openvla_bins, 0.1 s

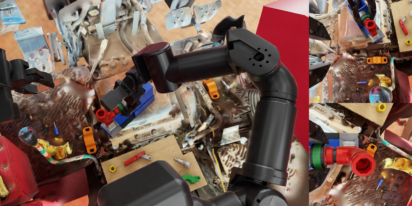R -128 16 1074, -36 41 84, -68 -73 7, 48. L -328 -48 880, 20 15 97, -94 30 15, 48. Camera 1167, 0 -44 -90

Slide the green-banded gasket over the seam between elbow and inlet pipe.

127 129 127 128 128 128 112 128 128 128 128 128 128 119
